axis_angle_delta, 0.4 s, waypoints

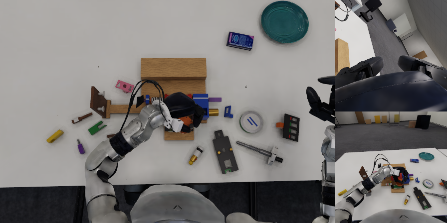R 317 -274 362, 58 82 -4, 46 -28 84, 22, tips -19 65 119, -19 102 118, -53 46 56. L 266 -46 100, -52 -38 -76, 54 -84 5, 13, tips 6 74 122, 12 103 120, 51 52 62. Camera 147 23 832, 22 1 -98, 3 -100 0

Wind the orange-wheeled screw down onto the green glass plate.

right rotation: -0.92 0.35 0.19 0.1; gripper: 2.8; index: 0.0 -0.1 0.0
left position: 0.0 0.1 -0.1; rotation: 0.82 -0.05 0.57 0.5; gripper: 3.0; thumb: 0.1 -0.4 0.1; index: 0.1 0.3 0.1
